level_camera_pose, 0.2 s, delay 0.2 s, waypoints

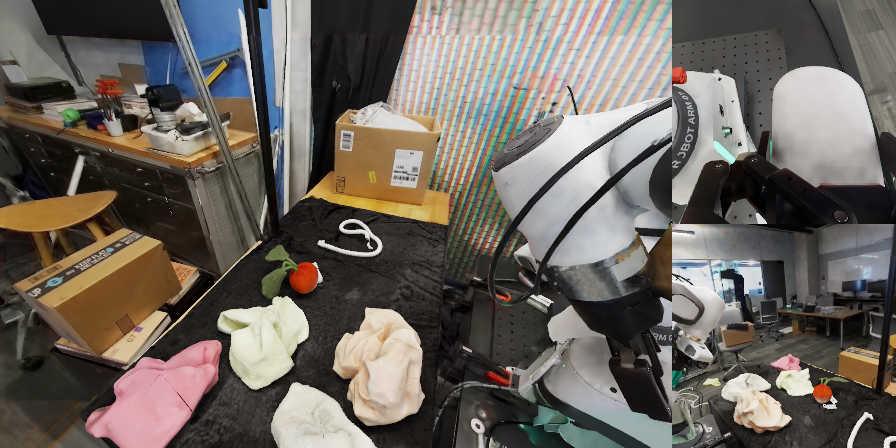R 398 328 158, 60 73 -33, -56 10 -82, 87. Camera 566, 2 56 83, 100 -3 0
R600582289560573467444510418087

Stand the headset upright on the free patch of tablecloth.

R599583290559574468445508417087
